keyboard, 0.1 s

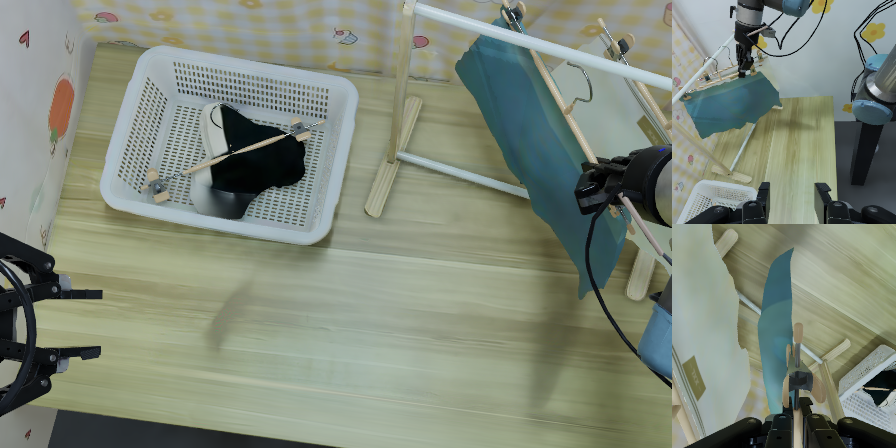R 289 869 327, -19 88 44, -91 1 -41, 8. L -202 659 119, 65 75 15, 1 20 -98, 39. Camera 1255, 0 96 29, 100 0 0

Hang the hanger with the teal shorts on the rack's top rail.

R> a3 r1 w5 j1 x8
